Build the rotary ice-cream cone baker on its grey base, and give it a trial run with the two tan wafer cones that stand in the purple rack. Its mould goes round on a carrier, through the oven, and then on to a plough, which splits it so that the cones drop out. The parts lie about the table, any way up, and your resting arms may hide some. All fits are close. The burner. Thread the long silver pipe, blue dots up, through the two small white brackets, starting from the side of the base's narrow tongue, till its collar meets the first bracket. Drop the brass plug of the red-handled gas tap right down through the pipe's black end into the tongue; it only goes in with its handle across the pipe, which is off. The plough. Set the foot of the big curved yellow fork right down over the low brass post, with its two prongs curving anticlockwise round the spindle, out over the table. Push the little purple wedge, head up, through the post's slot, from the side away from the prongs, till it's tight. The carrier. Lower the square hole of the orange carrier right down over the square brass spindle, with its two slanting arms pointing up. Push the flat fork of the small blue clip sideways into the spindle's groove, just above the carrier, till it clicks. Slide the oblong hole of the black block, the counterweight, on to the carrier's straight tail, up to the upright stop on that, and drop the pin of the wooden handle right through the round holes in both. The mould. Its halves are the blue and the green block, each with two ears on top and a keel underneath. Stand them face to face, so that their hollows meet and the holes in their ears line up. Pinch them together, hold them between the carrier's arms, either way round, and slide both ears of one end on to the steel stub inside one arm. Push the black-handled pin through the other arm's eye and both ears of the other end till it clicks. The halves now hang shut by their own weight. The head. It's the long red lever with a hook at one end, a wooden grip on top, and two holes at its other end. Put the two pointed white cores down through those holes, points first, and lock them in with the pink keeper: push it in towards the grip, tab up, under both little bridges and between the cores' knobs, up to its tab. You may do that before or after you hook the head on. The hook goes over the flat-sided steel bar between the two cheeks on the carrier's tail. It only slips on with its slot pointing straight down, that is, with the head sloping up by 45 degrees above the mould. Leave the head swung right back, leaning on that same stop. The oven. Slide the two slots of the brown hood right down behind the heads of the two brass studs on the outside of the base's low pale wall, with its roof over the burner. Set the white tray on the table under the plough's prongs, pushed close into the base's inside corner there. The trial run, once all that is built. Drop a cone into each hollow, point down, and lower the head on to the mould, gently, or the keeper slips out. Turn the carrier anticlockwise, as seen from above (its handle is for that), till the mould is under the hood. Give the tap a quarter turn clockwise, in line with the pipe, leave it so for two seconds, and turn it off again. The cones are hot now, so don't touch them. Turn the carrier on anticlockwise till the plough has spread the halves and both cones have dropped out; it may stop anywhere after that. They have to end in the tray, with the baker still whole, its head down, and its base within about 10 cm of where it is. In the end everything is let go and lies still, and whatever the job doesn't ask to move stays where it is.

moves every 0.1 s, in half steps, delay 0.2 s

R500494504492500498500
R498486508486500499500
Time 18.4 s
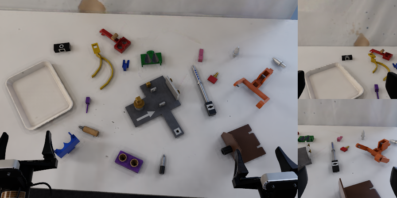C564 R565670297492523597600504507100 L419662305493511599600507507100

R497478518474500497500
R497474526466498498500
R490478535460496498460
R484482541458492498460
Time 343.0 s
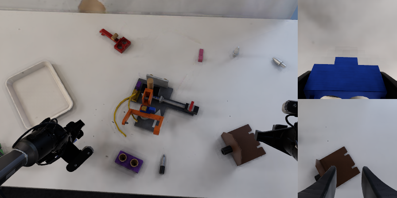C564 R577658306511581557599498484030 L429703309481596519430500428078

R502492498506502500500 L504486508
R504490498506502500500 L504486506
R504490498506502500500 L506486506
R504490498506502500500 L506486506
R502490498506502500500 L506486506
R502490498506500500500 L504486506
R504490498506502500500 L504486506
R504490498506502500500 L504488506
R502490498506502500500 L504490506
R502492498506502500500 L504492506
R502492498506502500500 L504492504
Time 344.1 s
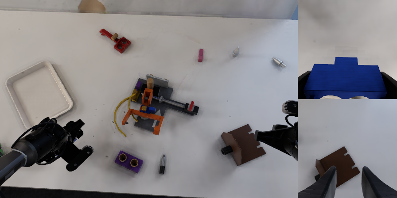C564 R577658306511581557599498484030 L429703309481596519430501428078

R504490498506502500500 L504492504
R504490498506502500500 L504492504
R504490498506500498500 L502492504
R502490498506500500500 L502492504
R502490498506502500500 L502494504
R502492498506502500500 L502494504
R502490498506502500500 L502494504
R504490498506502500500 L502494502
R504492498506502500500 L502494502
R504492498506502500500 L502494502
R504490498506500500500 L502494502
R502490498506500500500 L502494502
R502490498506500500500 L502496502
R502490498506502500500
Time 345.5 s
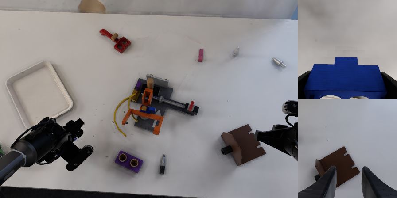C564 R577658306511581557599498485030 L429702309481596519431501428078

R502490498506502500500
R502490498506502500500
R502490498506502500500 L492500504500492500490
R502490498506502500500 L484500509500484500490
R502490498506502500500 L471500512498472500490
R504490498506502500500 L461502512498464500490
R504492498506502500500 L452506511496458500490
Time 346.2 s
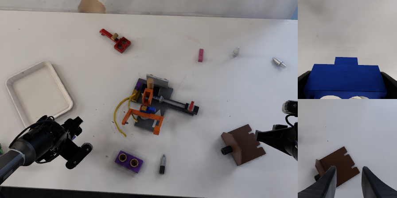C564 R577658306511581557599498484030 L428701311481596519435502424078

R504492498506502500500 L450508509496456500490
R502490498506502500500 L448508507498454500490
R502490498506502500500 L448508507498454500490
R502490498506502500500 L448508505498454500490
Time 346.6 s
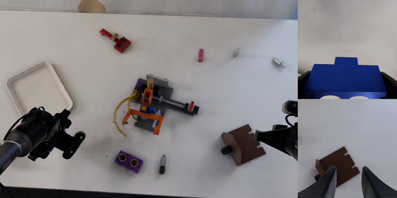C564 R577658306511581557599498484030 L420701313477596514455502411078

R504490498506502500500 L446506503496454500490
R504490498506502500500 L446508501496454500490
R504490498506502500500 L446508497496454500490
R502490498506502500500 L446508495498454500490
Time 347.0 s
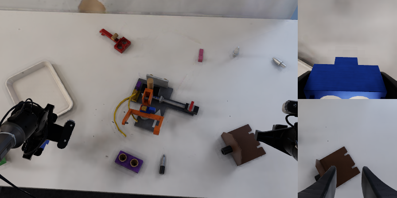C564 R577658306511581557599498484030 L411701315474596508479502402078

R502492498506502500500 L446508493498454502490
R502490498506502500500 L445508491498454502490
R504490498506502500500 L443508489498454500490
R504490498506500498500 L441508487498454500490
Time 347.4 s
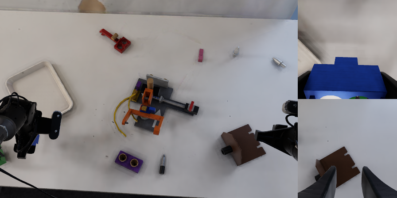C564 R577658306511581557599498484030 L402701314473596501505502400078

R504490498506500498500 L443510485496454500490
R504492498506502500500 L445510481496454500490
R504490498506502500500 L449510479496456500490
R504490498506500500500 L465510484498468500490
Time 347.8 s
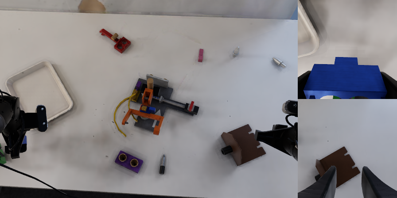C564 R577658306511581557599498484030 L392702313473596494530502404078

R502490498506500500500 L473516485498476500490
R502490498506500500500 L477520487498480500490
R502490498506502500500 L479520489498484500490
R502492498506502500500 L484522495500490500490
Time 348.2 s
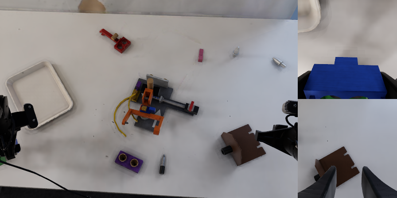C564 R577658306511581557599498485030 L387703310474596489544502410078

R502490498506502500500 L488522499
R502490498506502500500 L490524499
R502492498506502500500 L492524496
R502490498506502500500 L494526492
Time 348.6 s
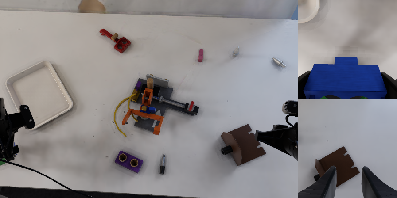C564 R577658306511581557599498484030 L385705310475596488548502412078

R504490498506502500500 L493526490
R504490498506502500500 L495522490
R504490498506502500500 L495518490
R502490498506502500500 L497514490
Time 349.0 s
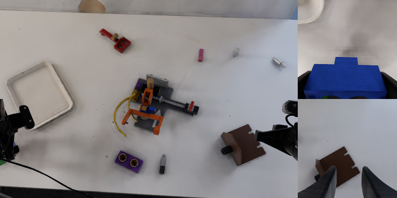C564 R577658306511581557599498484030 L384707310475596489549503413078

R502490498506502500500 L499514490
R502490498506502500500 L499512490
R504490498506502500500 L500512492
R504490498506502500500 L500512492
R504490498506502500500 L500512492
R502490498506502500500 L500512492
R502492498506500500500 L500512492
R502490498506502500500 L500512492
R502490498506502500500 L500512492
R502490498506502500500 L500510494
R504490498506502500500 L500506496
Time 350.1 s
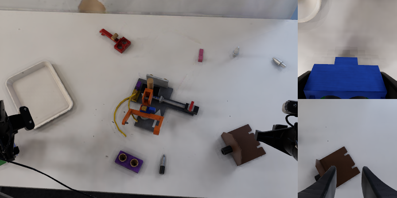C564 R577658306511581557599498484030 L384708309475596488549502413078

R504490498506502500500
R504490498506500498500
R502490498506500500500 L500506498
R502490498506502500500 L500508498
